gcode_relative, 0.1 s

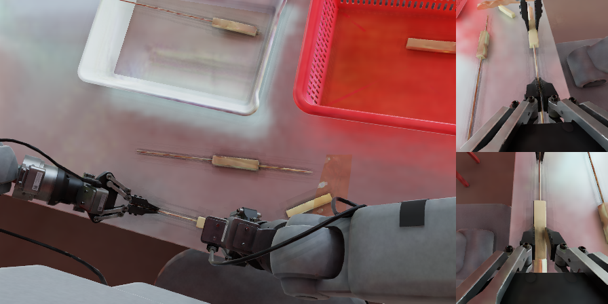R 154 45 24, 1 57 -82, 100 0 2, 18. L 155 182 26, -1 -75 -66, -100 2 -2, 2. Camera 184 -164 845, 13 27 -95, 24 -94 -24

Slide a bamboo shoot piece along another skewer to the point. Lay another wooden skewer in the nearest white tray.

T1 G91 G1 X0.3 Y-13.0 Z-1.4 A-0.3 B0.0 C-0.3 S4.5
T2 G91 G1 X-1.0 Y12.3 Z-1.5 A0.4 B0.5 C0.0 S0.0
